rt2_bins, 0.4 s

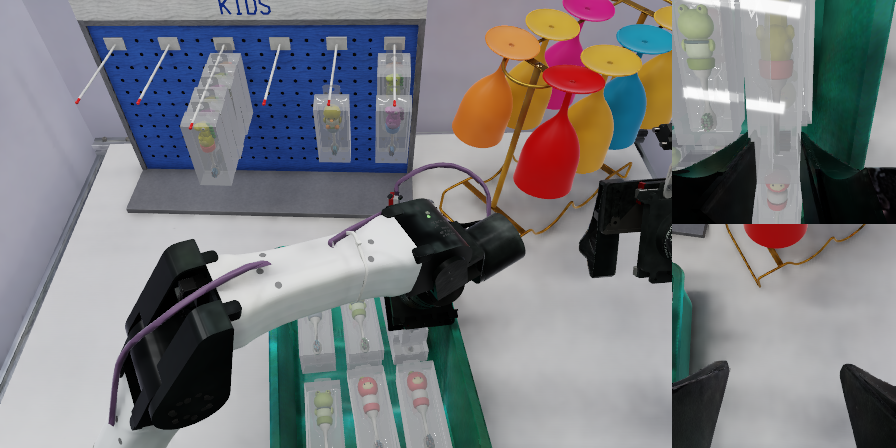R 256 -298 276, 85 7 -52, 8 -100 0, 81. L 260 -69 104, 49 9 -87, 15 -99 -2, 30. Camera -122 -4 751, 65 5 -76, 2 -100 -4

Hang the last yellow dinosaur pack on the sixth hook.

0 128 130 127 131 129 129 24 126 130 143 129 129 128 209
